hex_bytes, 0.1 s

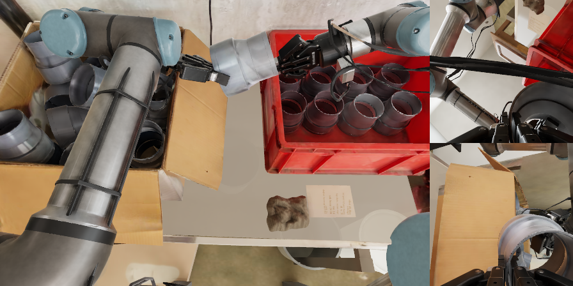R 121 498 415, -93 33 -12, -34 -94 2, 9. L 11 451 352, 93 18 -31, 14 61 78, 8. Camera 890, -2 91 40, 100 2 0

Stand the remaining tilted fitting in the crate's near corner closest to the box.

8008017E3800800800FF28007FC7D7800800800A3F
